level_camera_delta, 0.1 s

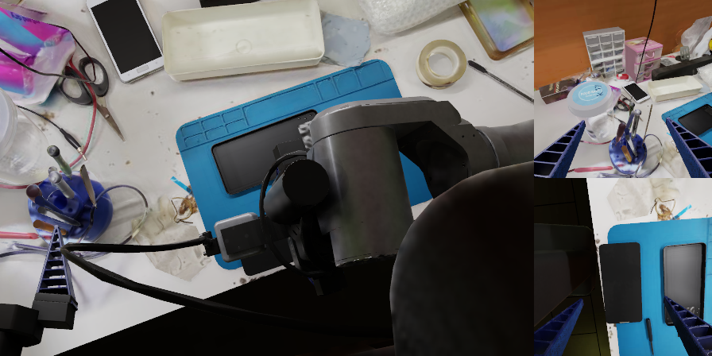R 32 789 87, -21 98 -5, -29 -1 96, 103. L -257 642 66, 6 28 96, 100 1 -7, 103. Camera 863, 0 98 18, 100 0 0

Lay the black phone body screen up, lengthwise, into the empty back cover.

R498502498499499498500
